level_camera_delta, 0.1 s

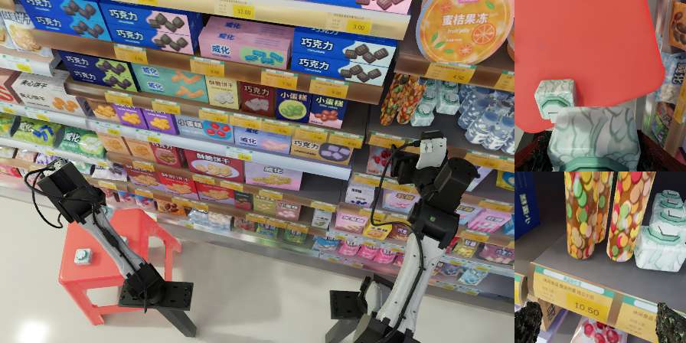R 367 721 530, -7 22 97, 99 -7 9, 75. L -559 1155 574, 18 98 -3, 32 -3 95, 52. Camera 1315, 0 84 54, 100 0 0

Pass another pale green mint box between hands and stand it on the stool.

R531488505501510500501 L460526496496500499459
